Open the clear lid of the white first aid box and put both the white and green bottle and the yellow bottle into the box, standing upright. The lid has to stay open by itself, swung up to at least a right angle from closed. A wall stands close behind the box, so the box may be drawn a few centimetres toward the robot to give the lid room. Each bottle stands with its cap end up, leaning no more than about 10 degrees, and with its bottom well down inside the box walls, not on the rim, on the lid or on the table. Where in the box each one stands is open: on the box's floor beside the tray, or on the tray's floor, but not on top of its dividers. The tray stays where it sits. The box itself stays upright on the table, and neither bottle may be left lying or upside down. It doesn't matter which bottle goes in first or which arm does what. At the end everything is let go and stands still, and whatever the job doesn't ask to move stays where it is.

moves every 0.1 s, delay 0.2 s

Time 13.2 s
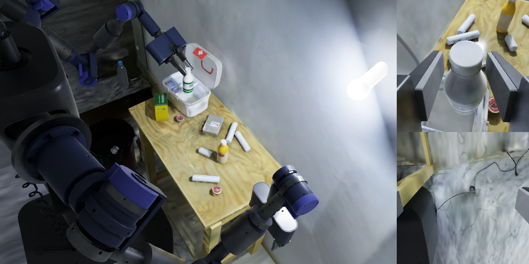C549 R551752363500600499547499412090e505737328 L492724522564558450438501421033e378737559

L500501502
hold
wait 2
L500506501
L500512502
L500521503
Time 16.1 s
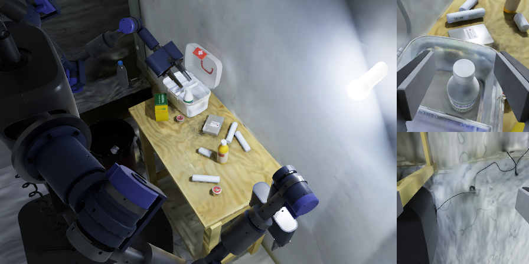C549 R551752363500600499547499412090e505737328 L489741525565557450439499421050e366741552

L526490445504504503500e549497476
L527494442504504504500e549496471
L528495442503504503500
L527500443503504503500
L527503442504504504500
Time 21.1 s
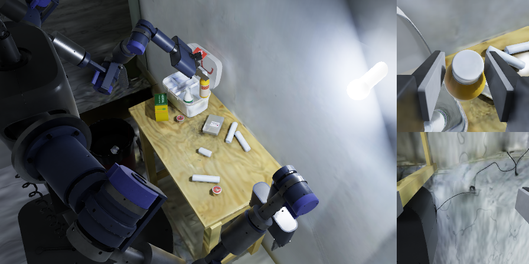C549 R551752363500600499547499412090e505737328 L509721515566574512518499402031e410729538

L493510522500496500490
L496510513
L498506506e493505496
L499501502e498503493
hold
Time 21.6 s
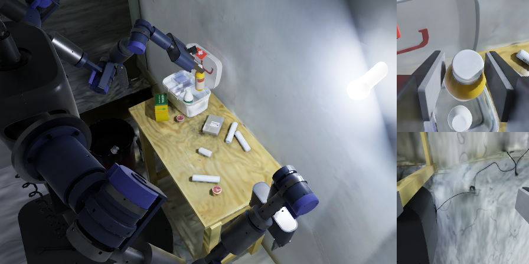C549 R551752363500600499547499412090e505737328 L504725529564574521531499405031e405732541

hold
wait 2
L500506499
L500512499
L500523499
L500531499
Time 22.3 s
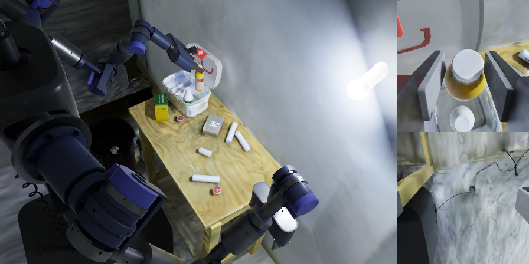C549 R551752363500600499547499412090e505737328 L504726529564574520531499405031e403734539

L499535499
L499535500e476512493
L500531500e480510492
L499526500
L499519500
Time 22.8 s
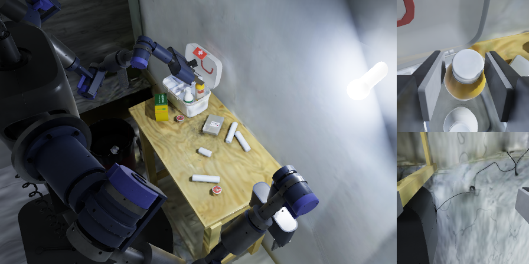C549 R551752363500600499547499412090e505737328 L504743529564574521531499405031e392739539

L500514500
L500512500
L500510500
L499506500500500500514
L500502501500499500511
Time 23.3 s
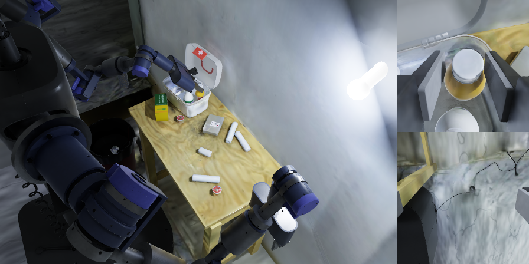C549 R551752363500600499547499412090e505737328 L505751528564574520531499405031e387741537

Le500501494
hold
hold
hold
hold
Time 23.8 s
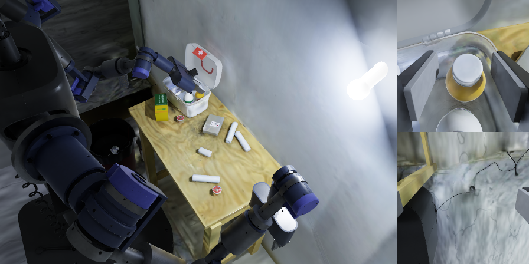C549 R551752363500600499547499412090e505737328 L505752529564574521532499405042e386741537

L499495499
L498490499
L495479498
L493469498
L489464496
L484463494
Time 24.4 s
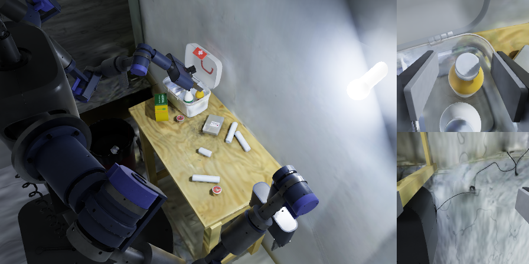C549 R551752363500600499547499412090e505737328 L503746528564574521532499405042e388741536

L478471492
L474479490e500503484
L480488493e497504484
L488493495
L494497498
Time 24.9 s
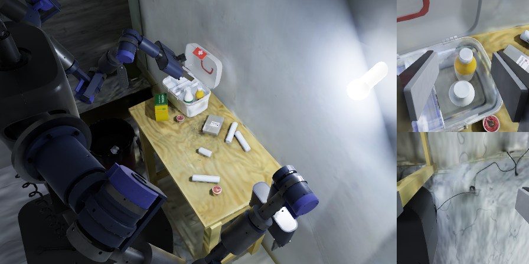C549 R551752363500600499547499412090e505737328 L493731524564574521532499405042e393740532

hold
hold
hold
hold
hold
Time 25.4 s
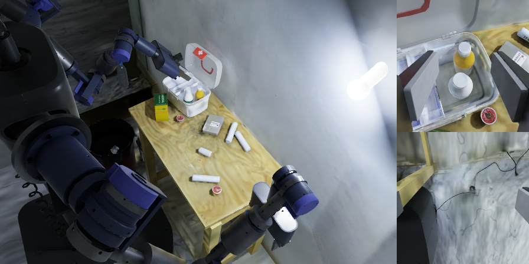C549 R551752363500600499547499412090e505737328 L491730524564574521532499405042e392740530

hold
hold
hold
hold
hold
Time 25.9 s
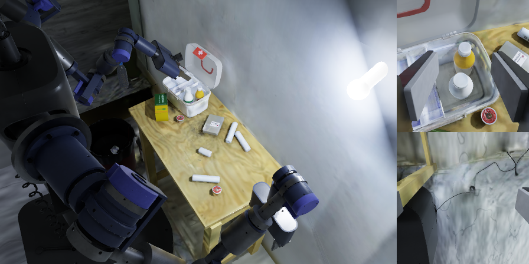C549 R551752363500600499547499412090e505737328 L490730524564574521532499405042e392740530

hold
hold
hold
hold
hold
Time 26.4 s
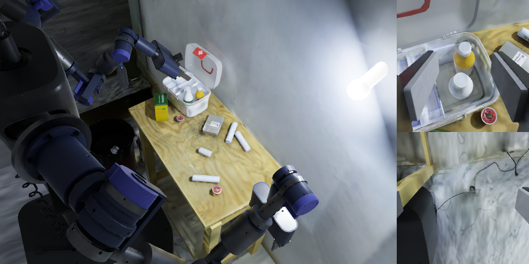C549 R551752363500600499547499412090e505737328 L490730524564574521532499405042e392740530

done
